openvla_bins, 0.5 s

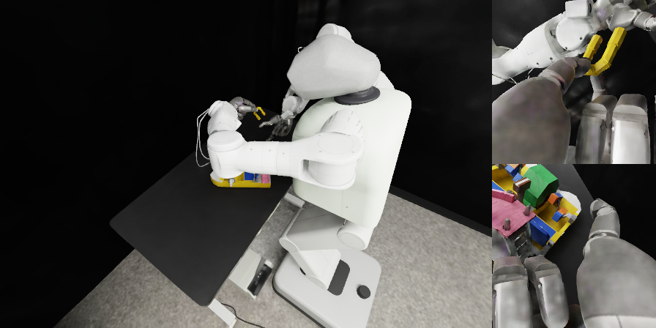R 99 -160 1188, -83 51 -23, -31 -76 -57, 92, tips -62 -46 199, -62 -158 197, -24 -79 96, -4 -83 91, 16 -88 80. L 49 -263 1056, 88 14 46, -35 -48 80, 8, tips -39 85 192, -40 101 192, -25 76 100, -5 79 94, 14 83 85. Camera 935, 0 -67 -74

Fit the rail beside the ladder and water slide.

128 128 128 128 128 128 254 128 128 128 128 128 128 128 128 128 128 128 128 128 128 128 137 145 139 132 115 163 0 128 128 128 128 128 128 128 128 128 128 128 128 128 128 128
